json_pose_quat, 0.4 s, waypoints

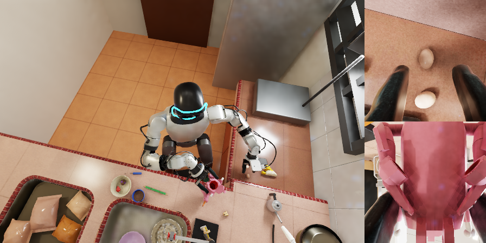R 293 79 247, 61 61 -50, -69 72 3, 62. L 227 347 42, 60 -6 -79, -8 -100 1, 43. Camera 371 -66 1127, -43 5 -90, 12 99 0
{"right": {"position": [0.293, 0.079, 0.247], "rotation": [0.457, -0.317, 0.807, 0.199], "gripper": 0.062}, "left": {"position": [0.227, 0.347, 0.042], "rotation": [0.018, 0.947, -0.036, 0.320], "gripper": 0.043}}

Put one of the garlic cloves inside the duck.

{"right": {"position": [0.294, 0.079, 0.247], "rotation": [0.457, -0.318, 0.807, 0.199], "gripper": 0.020}, "left": {"position": [0.249, 0.350, 0.012], "rotation": [0.026, 0.947, -0.052, 0.316], "gripper": 0.036}}
